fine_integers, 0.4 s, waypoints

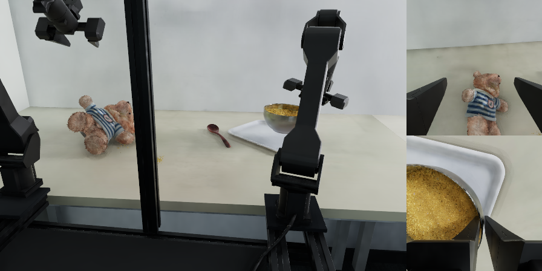R 437 -368 104, 6 20 -98, -43 -88 -20, 4. L 358 305 314, 77 2 -64, 1 -100 -1, 86. Camera -567 -215 418, 92 16 -37, 17 -99 0
43743,-36815,10433,-28605,6604,-189,435,35794,30519,31448,-28325,-133,-13275,8600

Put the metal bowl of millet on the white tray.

44462,-39582,7389,-28451,6868,-151,0,35799,30540,31460,-28313,-141,-13297,8600
